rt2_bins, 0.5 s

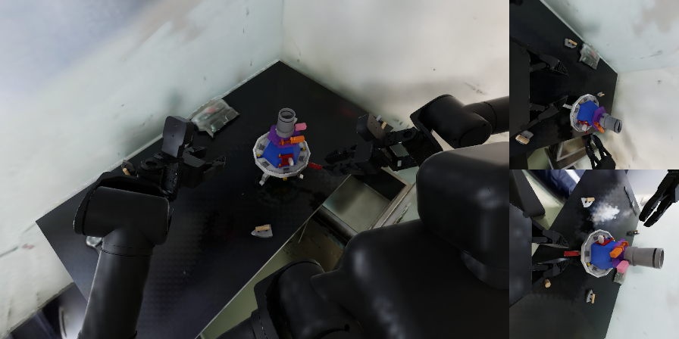R 374 13 106, 40 59 -70, 86 -51 5, 26. L 415 337 180, 61 -53 -58, -65 -76 1, 50. Camera -29 326 767, 54 -12 -83, -21 -98 1

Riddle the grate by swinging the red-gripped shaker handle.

0 137 138 115 132 131 128 184 128 128 128 128 128 128 119
